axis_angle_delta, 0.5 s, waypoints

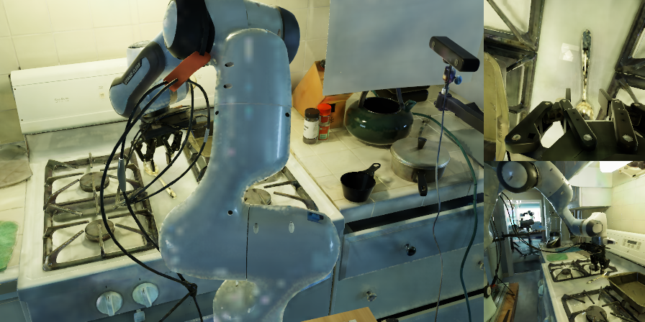R 633 63 45, 1 -3 -100, -26 97 -3, 46. Camera -505 152 769, 81 -23 -54, -27 -96 0

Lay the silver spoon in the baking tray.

position: 0.5 0.5 -0.1; rotation: 0.88 0.35 0.32 1.6; gripper: 4.6
